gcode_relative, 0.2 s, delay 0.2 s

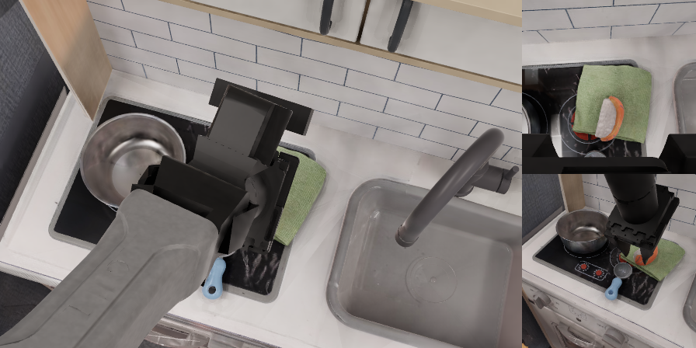R 365 -58 124, 43 -5 -90, -7 -100 2, 37. Camera 177 -136 812, 34 10 -93, 28 -96 0

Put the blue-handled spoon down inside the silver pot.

G91 G1 X-10.1 Y1.9 Z-0.1 A0.3 B0.8 C1.3 S29.9
